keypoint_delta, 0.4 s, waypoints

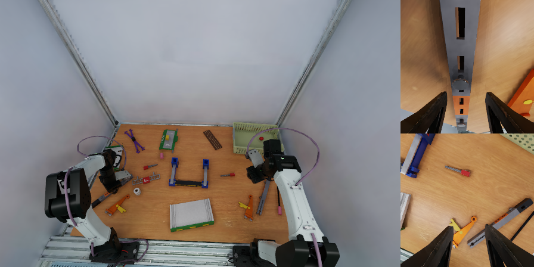R 236 696 332, -15 94 31, 92 1 40, 37. L -462 867 326, -17 97 -20, 72 -1 -69, 45. Camera 895, 0 77 63, 100 0 0

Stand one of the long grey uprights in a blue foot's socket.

R500500500496500498504500502 L497513502493501506502499502
